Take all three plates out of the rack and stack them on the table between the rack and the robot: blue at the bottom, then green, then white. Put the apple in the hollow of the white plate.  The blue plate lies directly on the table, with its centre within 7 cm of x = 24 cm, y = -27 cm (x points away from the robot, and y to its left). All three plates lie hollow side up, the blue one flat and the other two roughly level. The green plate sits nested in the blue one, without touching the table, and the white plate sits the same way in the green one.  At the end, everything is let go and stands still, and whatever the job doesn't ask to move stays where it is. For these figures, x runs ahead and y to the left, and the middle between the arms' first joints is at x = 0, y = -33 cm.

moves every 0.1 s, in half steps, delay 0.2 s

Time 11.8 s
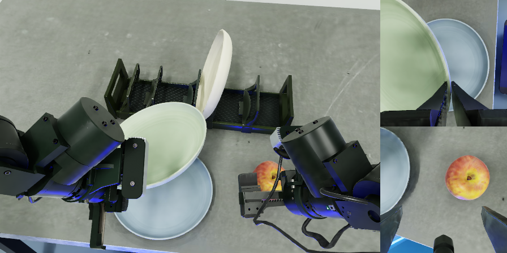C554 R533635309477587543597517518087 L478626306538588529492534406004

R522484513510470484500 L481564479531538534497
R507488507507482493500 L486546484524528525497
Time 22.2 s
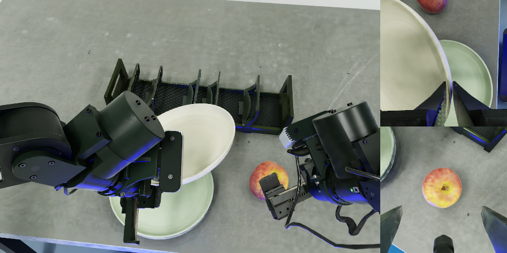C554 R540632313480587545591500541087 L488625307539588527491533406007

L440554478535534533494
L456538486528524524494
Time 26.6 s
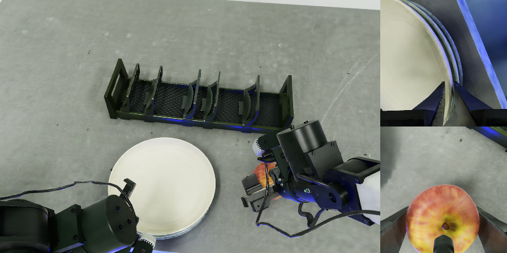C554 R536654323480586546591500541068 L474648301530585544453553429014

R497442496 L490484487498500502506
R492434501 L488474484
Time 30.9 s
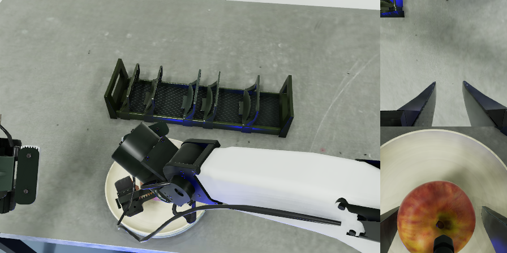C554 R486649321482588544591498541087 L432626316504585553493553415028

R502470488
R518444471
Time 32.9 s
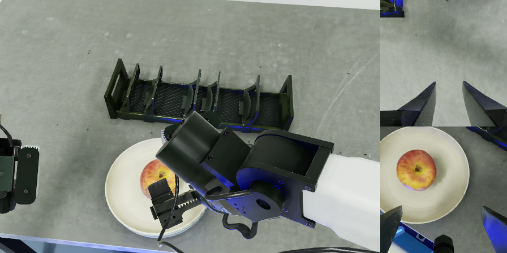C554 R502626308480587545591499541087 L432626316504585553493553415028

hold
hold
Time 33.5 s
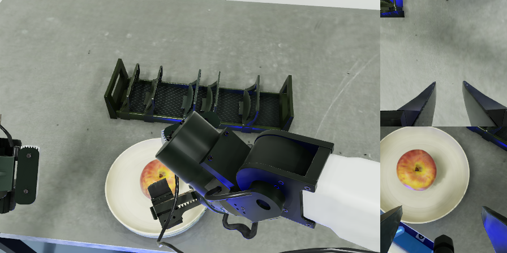C554 R502626308480587545591499541087 L432626316504585553493553415028

hold
hold
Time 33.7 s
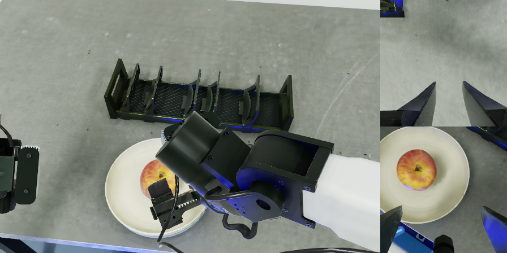C554 R502626308480587545591499541087 L432626316504585553493553415028

hold
hold
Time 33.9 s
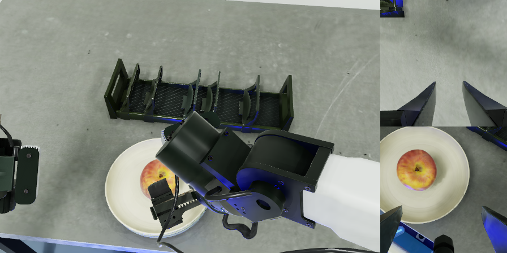C554 R502626308480587545591499541087 L432626316504585553493553415028

done
